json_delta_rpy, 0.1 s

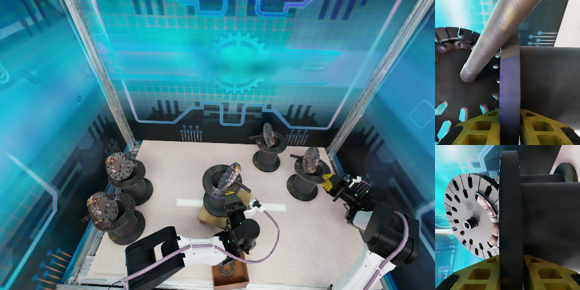R 458 -403 157, 75 67 0, 0 0 -100, 13. L 317 15 226, 95 32 0, 0 1 -100, 13. Camera -59 43 895, 68 3 -73, 5 -100 1

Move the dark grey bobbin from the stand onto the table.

{"right": {"grip": 0.00}, "left": {"grip": 0.00}}
